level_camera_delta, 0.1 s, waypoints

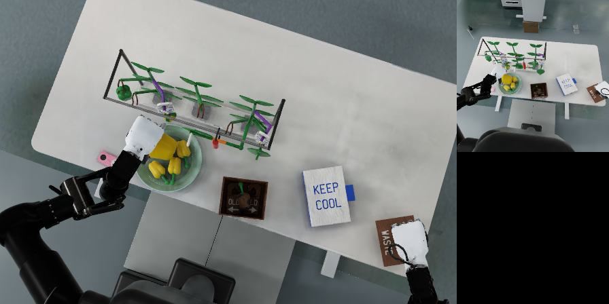R 483 1498 -51, -1 100 -1, -17 0 99, 23, tips -26 117 185, -32 166 206, -38 125 157, -59 130 148, -79 136 140. L -207 1463 223, 8 100 -3, 42 0 91, 88, tips 8 91 194, 5 209 194, 23 127 151, 45 133 146, 66 138 140. Camera 1560, 0 99 13, 100 0 0

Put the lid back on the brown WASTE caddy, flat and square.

R502494503501500499484t500500500i500501500 L499499500499501500505t500500500i500500500
